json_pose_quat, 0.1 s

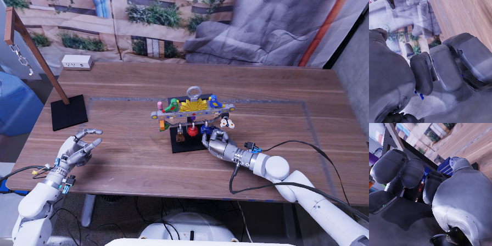R 561 -69 95, 98 21 -2, 21 -98 -5, 22, tips -47 -149 238, -46 -180 238, -19 -135 143, 4 -133 146, 21 -137 140. L 447 329 184, 29 -96 2, 89 27 -37, 35, tips -82 144 217, -82 188 217, -35 141 113, -14 141 110, 7 145 107. Camera 30 10 881, 58 4 -81, 6 -100 0
{"right": {"position": [0.561, -0.069, 0.095], "rotation": [0.091, -0.712, -0.058, -0.693], "gripper": 0.022, "thumb": [-0.047, -0.149, 0.238], "index": [-0.046, -0.180, 0.238], "middle": [-0.019, -0.135, 0.143], "ring": [0.004, -0.133, 0.146], "little": [0.021, -0.137, 0.140]}, "left": {"position": [0.447, 0.329, 0.184], "rotation": [0.483, 0.303, 0.632, -0.525], "gripper": 0.035, "thumb": [-0.082, 0.144, 0.217], "index": [-0.082, 0.188, 0.217], "middle": [-0.035, 0.141, 0.113], "ring": [-0.014, 0.141, 0.110], "little": [0.007, 0.145, 0.107]}}

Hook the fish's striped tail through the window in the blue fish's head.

{"right": {"position": [0.560, -0.061, 0.095], "rotation": [0.091, -0.712, -0.058, -0.694], "gripper": 0.000, "index": [-0.046, -0.180, 0.239]}, "left": {"gripper": 0.038, "ring": [-0.014, 0.141, 0.109]}}
